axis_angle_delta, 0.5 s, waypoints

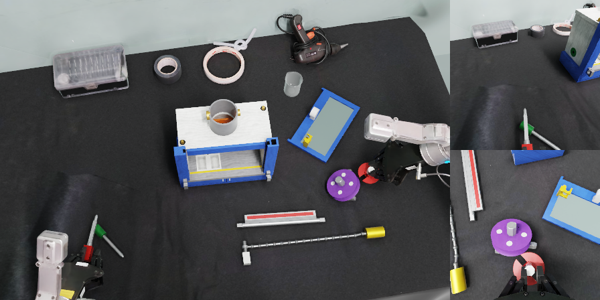R 476 -296 61, 16 51 -84, 96 -30 0, 12. L 382 285 54, 78 -24 -57, -28 -96 2, 16. Camera 88 58 1110, 41 -6 -91, -14 -99 0

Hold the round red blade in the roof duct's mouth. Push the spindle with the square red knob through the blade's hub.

right position: 4.6 12.7 12.6; rotation: 0.18 -0.35 -0.92 19.7; gripper: 0.0
left position: 13.1 -8.4 10.7; rotation: 0.09 -0.25 -0.96 34.2; gripper: 0.0
